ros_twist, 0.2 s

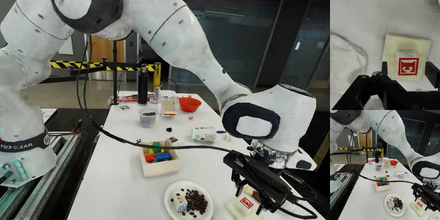R 680 -231 48, 0 0 -100, -43 90 0, 61. Camera 351 -505 463, 18 90 -40, 98 -16 9

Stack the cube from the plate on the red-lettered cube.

twist: {linear: {x: -0.134, y: 0.025, z: 0.136}, angular: {x: -0.01, y: -0.03, z: -0.16}}
gripper: {position: 0.061}
